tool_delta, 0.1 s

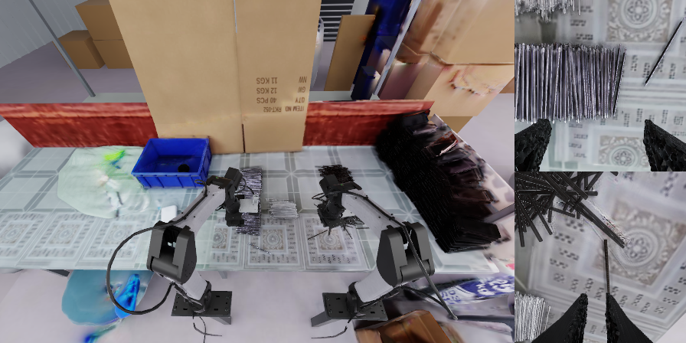R 270 797 389, -2 100 4, 30 4 -95, 18. L -77 762 405, 27 96 5, 0 6 -100, 77. Camera 877, -1 76 65, 100 2 0

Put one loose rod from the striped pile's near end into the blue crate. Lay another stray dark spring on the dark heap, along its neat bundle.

R487494496510500500501 L533536506494513519501
